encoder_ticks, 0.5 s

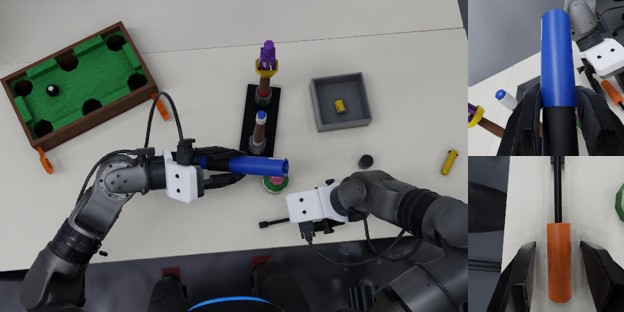R joints -89 -77 121 -14 43 2 33, 206 -145 17, -5 44 -90, 100 9 -1, 33. L joints -42 44 -28 -10 -29 0 -52, 267 -27 191, 5 -98 -18, -89 4 -46, 28. Camera 75 -3 946, 26 -3 -96, -10 -100 0
1034,1167,3424,1885,2532,2069,2419,33,1567,2546,1727,1935,1719,2053,1453,28

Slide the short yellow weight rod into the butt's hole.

968,1025,3425,1844,2533,2041,2512,34,1543,2473,1567,1677,1980,2410,1779,0
